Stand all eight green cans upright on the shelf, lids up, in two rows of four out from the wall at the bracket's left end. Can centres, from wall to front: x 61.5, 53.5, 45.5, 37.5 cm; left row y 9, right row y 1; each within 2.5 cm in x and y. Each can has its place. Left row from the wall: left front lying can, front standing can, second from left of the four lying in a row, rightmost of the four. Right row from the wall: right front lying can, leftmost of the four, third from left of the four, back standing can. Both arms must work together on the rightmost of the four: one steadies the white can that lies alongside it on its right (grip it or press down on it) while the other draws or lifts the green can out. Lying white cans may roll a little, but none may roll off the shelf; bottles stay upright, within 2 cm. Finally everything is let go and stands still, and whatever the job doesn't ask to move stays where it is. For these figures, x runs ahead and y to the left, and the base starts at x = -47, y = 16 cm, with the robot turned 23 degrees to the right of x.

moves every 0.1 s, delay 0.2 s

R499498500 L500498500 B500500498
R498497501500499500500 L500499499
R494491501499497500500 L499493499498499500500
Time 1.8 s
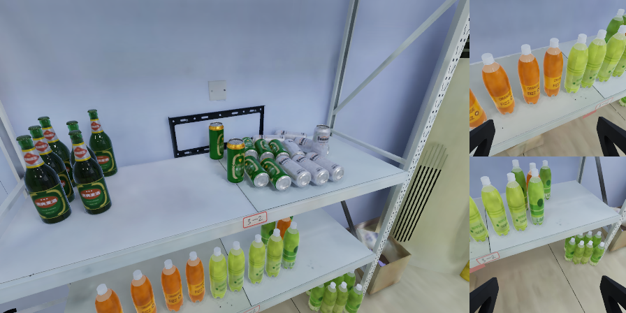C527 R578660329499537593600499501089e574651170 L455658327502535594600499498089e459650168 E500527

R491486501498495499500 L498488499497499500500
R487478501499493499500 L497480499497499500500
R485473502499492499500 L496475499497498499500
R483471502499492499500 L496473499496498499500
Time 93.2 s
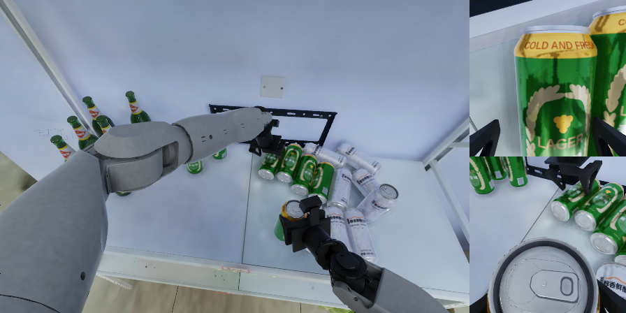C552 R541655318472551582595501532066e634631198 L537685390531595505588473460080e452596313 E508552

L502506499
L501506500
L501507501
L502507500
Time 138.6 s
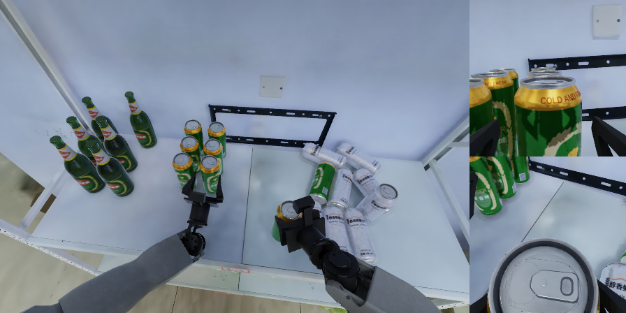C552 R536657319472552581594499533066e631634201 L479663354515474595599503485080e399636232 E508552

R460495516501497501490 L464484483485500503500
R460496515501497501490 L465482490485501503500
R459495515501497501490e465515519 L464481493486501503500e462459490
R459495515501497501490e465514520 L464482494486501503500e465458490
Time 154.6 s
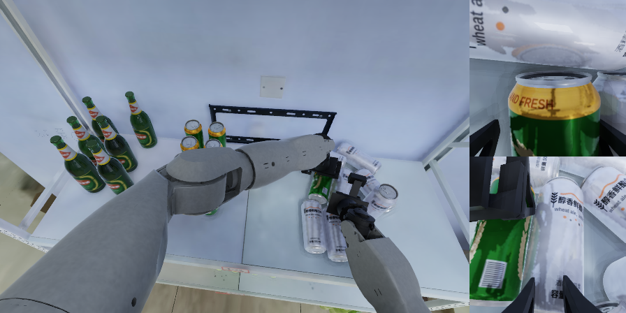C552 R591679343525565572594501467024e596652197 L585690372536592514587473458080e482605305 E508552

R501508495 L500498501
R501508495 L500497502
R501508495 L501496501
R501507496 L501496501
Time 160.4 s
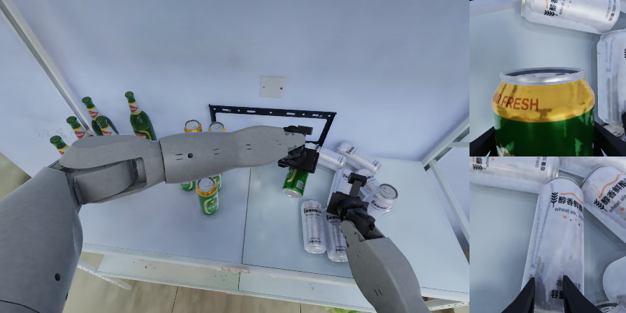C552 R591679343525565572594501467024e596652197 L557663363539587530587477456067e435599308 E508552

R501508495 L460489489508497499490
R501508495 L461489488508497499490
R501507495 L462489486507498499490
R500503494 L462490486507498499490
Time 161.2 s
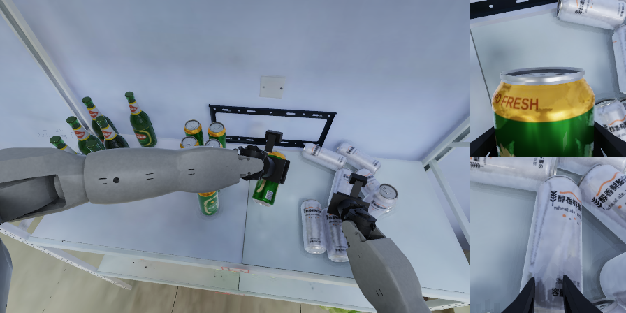C552 R592678341525566570594500466024e596652196 L531653352541578548587482455067e405595297 E508552

R493469476e490499477 L462491483509498498490
R493476470e489498471 L463492482508498499490
R491481466 L463492482508497499490
R491481466 L464492481509497498490e468496465
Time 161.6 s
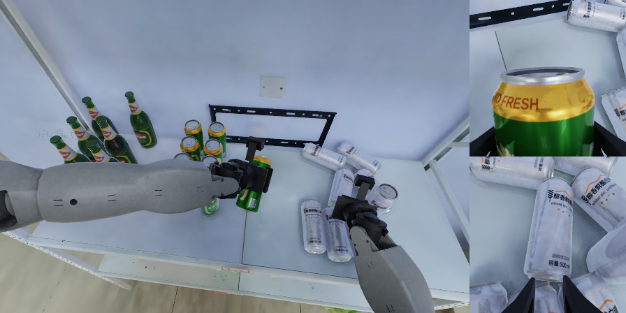C552 R590669333525567570594500467024e594652190 L518650346542571557588485455067e392592288 E508552

R492480466 L465493479509497498490e468496463
R495481472 L465496476509497498490
R496484477 L464499474509497499490
R498488486e492497485 L465495478511497498490
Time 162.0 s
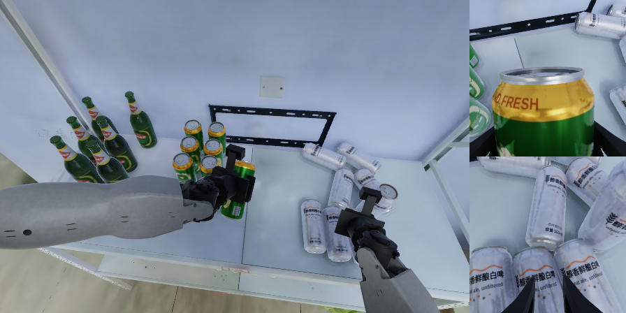C552 R586663320524568570594500467024e591650178 L506646339542562566589488455067e380590276 E508552

R500490491e491498490 L465495479511497497490
R499493497 L463498480512497497490e475490459
R498494500 L461500481513496497490e477491458
R500494502 L458504483516496497490e479491459
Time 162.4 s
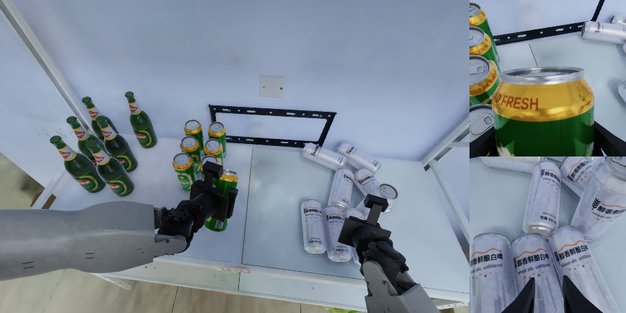C552 R586661314525568569594499466024e589649172 L494645331542551575590491456067e371586264 E508552

R500494502 L456507481518496496490e482490461
R500494502 L455512486519495496490
R500495501 L454515493520494496490
R500496501 L460516500520495496490
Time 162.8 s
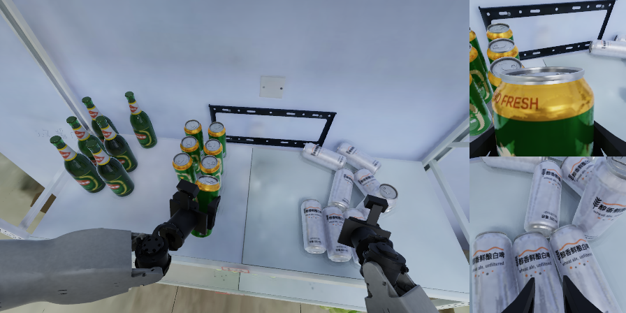C552 R585661314525568569594500466024e589649172 L481645326541531586591495458067e365584252 E508552

R500497501e494500500 L467516504519496496490
R500498501e494500500 L473516509520497495490
L476518511519497495490e510530491
L479520514517497496490e513535489
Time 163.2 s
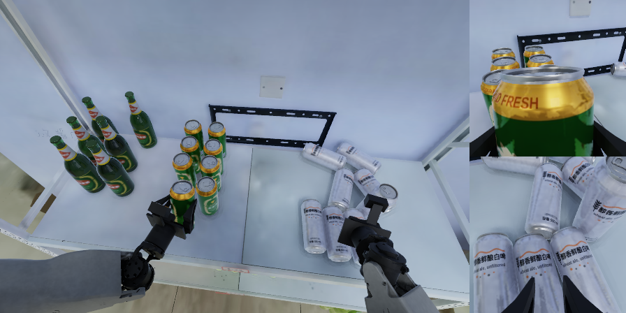C552 R585660314525567570594500467024e588650172 L465651329535504593594502465067e364586247 E508552

R501498500 L479521516518497495490e516540487
L480526519516497496490e519541489
L485530519511497497490e520539491
L492522510505498498490e514527490
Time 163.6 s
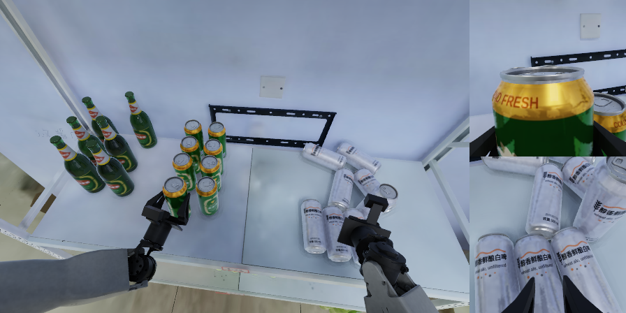C552 R585660314525567570594500466024e587650172 L459655336532482593595504468067e367596246 E508552

L501513504
L505507504
L498506510
L497500509e505511488
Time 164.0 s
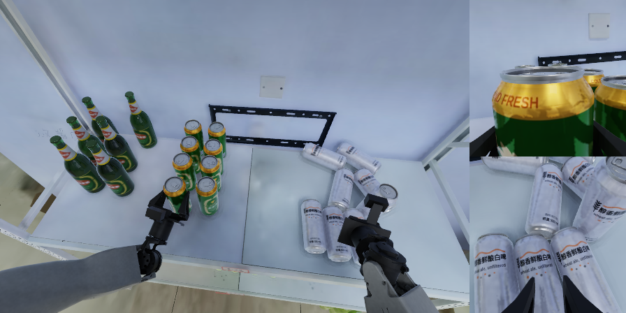C552 R585660314525567570594500467024e587650172 L458663342530476592595504470067e373606243 E508552

L500498505e506514483
L500505500e506515481
L500516494
L501514491
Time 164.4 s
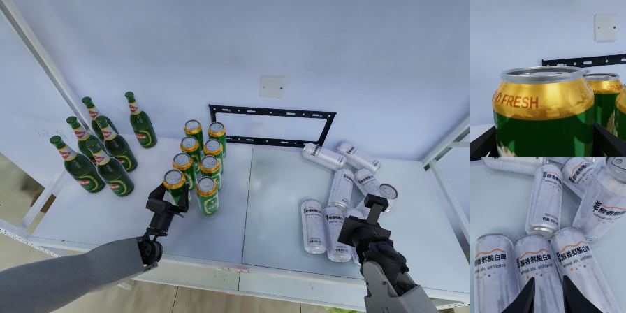C552 R585660314525567570594500467024e587650172 L456662348529473592596505471067e375610242 E508552

L501507496e505509486
L500504501e507512485
L496505497
L500508491
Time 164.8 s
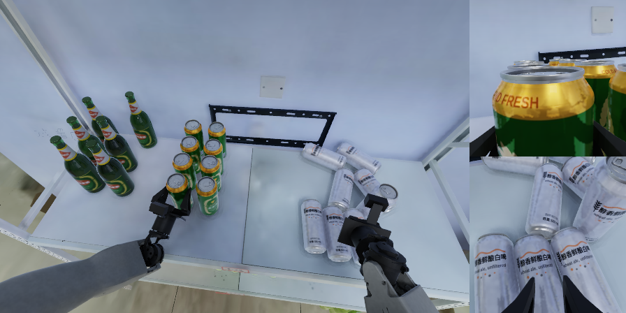C552 R585660314525567570594500467024e587650172 L457666348530475592595505470067e377614239 E508552

Re495499499 L503504492
Re495499499 L500504495e503505488
L500504495e503505488
L499503493
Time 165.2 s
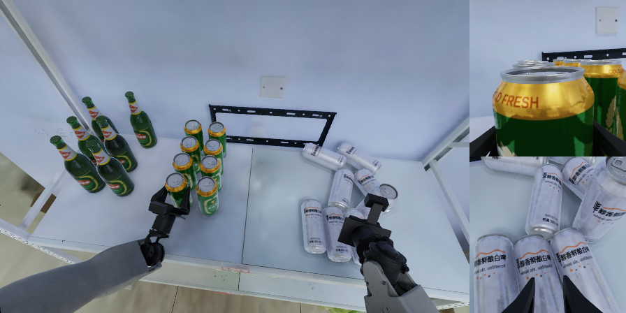C552 R585660314525567570594500467024e587650172 L457667348530474592595504471067e378617236 E508552

L502503492
L501504493
L500504493
L500501495
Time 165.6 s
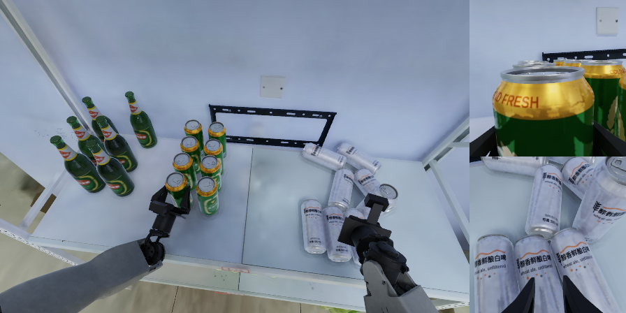C552 R585660314525567570594500466024e586650172 L457667348529474592596504471067e379618234 E508552

L500500497
L500500498
hold
hold
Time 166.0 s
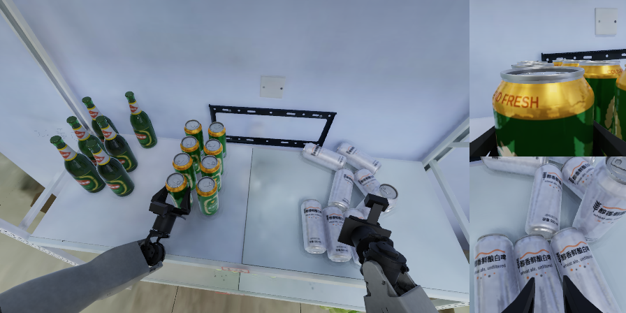C552 R585660314525567570594500466024e586650172 L457667348529474592596504471067e379618234 E508552

R500499500500500500540 L500500499500500500515
R500499500500500500540 L500500499500500500515
R500498500500500500540 L499500499500500500513
R500498500500500500525
R500499500500500500513 L499498501
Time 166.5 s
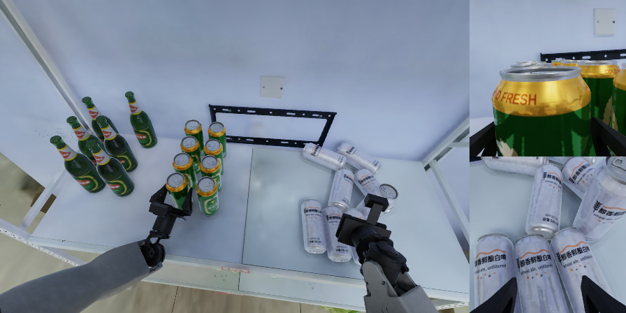C552 R585660314525567570594500467061e586650172 L457667347530473592595504470079e379618234 E508552

L500498501
L500498501
R500498500 L500498501
L500498501
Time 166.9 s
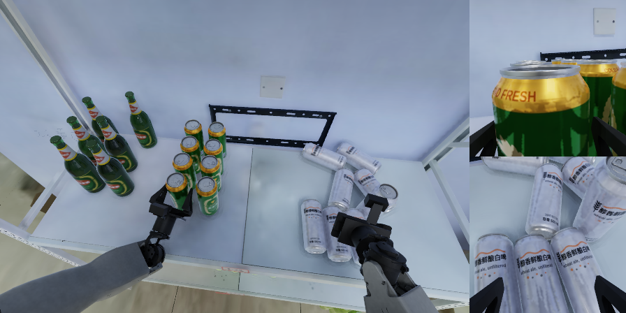C552 R585660314525567570594500467079e586650172 L457667347530474592595504470080e379618233 E508552

L496495487
L491493473
L489492462
L487494462e486486466
L492496475e495495469
L493491479e495495470
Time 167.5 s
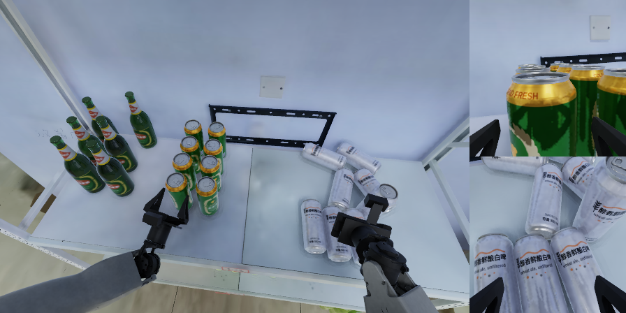C552 R585660314525567570594500467079e586650172 L455664338530473592595504470080e375614229 E508552

L497492474
L498493475
L498494482e495492480
L496491491e498496480
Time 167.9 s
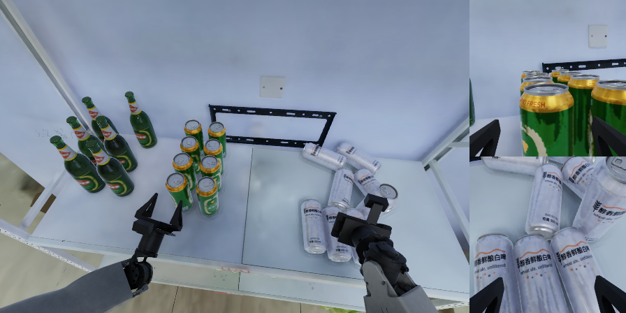C552 R585660314525567570594500467079e586650172 L453660331529472591595503470080e373612221 E508552

L496492492
L501498487
L500499489
L499495494e502500483
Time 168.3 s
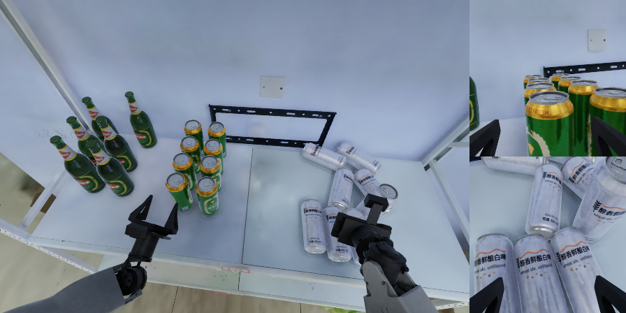C552 R585660314525567570594500467079e586650172 L451657328529472591595503470080e371610215 E508552

L498493496e503501481
L498497492
L503504489
L501502495
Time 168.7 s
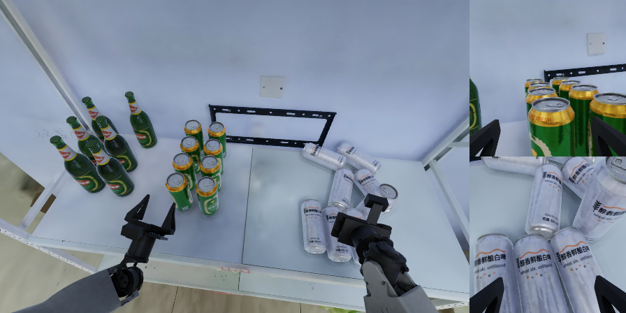C552 R585660314525567570594500467079e586650172 L450654326530471591595504470080e371609212 E508552

hold
L500497501
L501498501
hold
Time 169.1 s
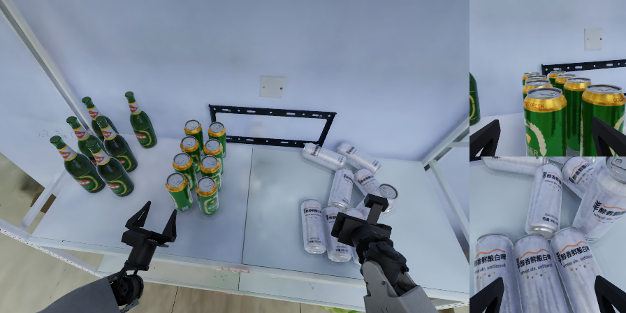C552 R585660314525567570594500467079e586650172 L450656323530474592595503470080e371609210 E508552

hold
hold
hold
hold
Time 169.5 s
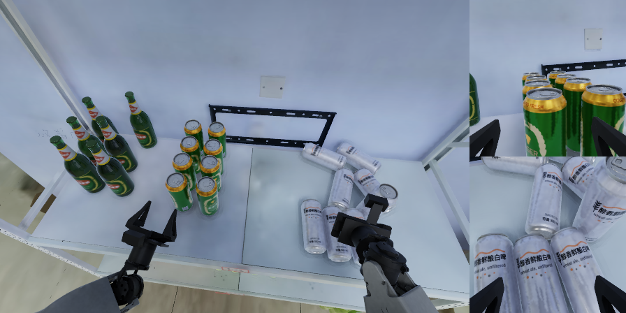C552 R585660314525567570594500467079e586650172 L450656323530474592595504470080e371609210 E508552

hold
hold
hold
hold
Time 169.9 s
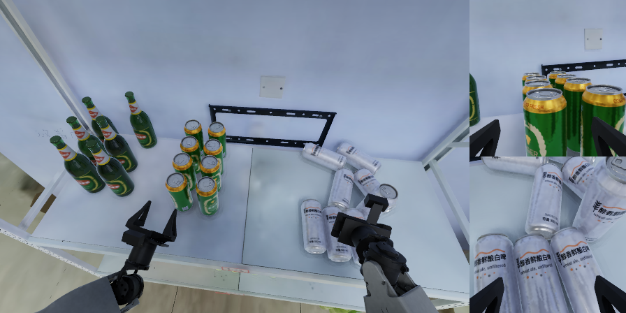C552 R585660314525567570594500467079e586650172 L450656324530474592595504470080e371609210 E508552

hold
hold
hold
hold
